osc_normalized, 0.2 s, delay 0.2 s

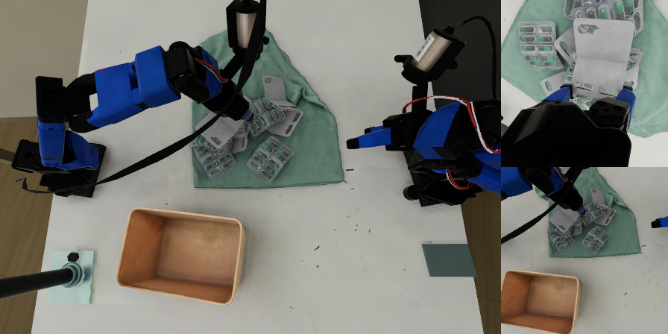R 51 -184 72, 23 52 -82, 35 -83 -43, 114. L 88 15 83, 9 -33 -94, 66 73 -19, 55. Camera -108 -38 498, 23 7 -97, 3 -100 -7

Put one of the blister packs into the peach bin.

[0.000, 0.000, 0.000, 0.000, 0.000, 0.000, -1.00, -0.013, 0.013, 0.086, 0.000, 0.000, 0.000, 0.14]
